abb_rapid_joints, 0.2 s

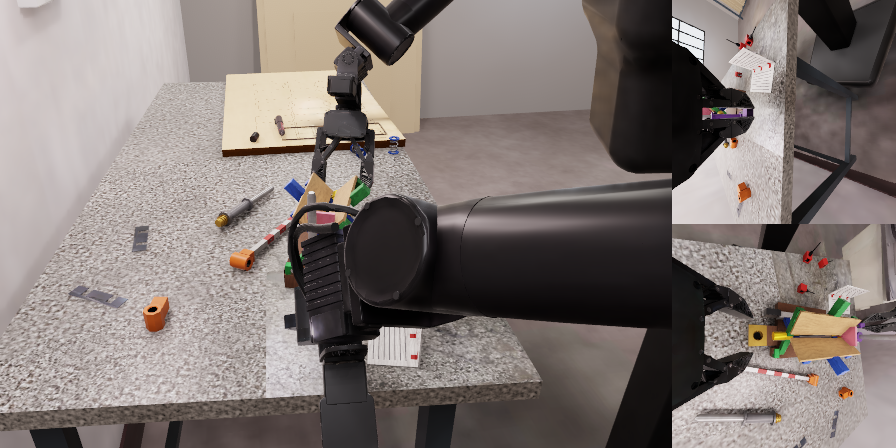R joints -73 -58 102 -99 -33 16 41, 402 -163 42, -1 50 -86, 100 2 0, 66. L joints -3 74 -32 -111 -150 -14 41, 345 234 54, 16 -66 -73, 96 27 -3, 16. Camera 242 755 499, 16 -86 -48, -98 -18 0
T_ROB_R: MoveAbsJ [-73.5,-58.3,102.4,-98.9,-32.5,16.2,41.3], vmax, fine, tool0;
T_ROB_R: g_MoveTo 65.8;
T_ROB_L: MoveAbsJ [-3.5,74.3,-31.6,-111.1,-149.8,-14.2,40.8], vmax, fine, tool0;
T_ROB_L: g_MoveTo 15.5;

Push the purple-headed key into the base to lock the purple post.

T_ROB_L: MoveAbsJ [-12.8,64.3,-34.9,-100.1,-159.2,-9.6,53.2], vmax, fine, tool0;
T_ROB_L: g_MoveTo 0.0;
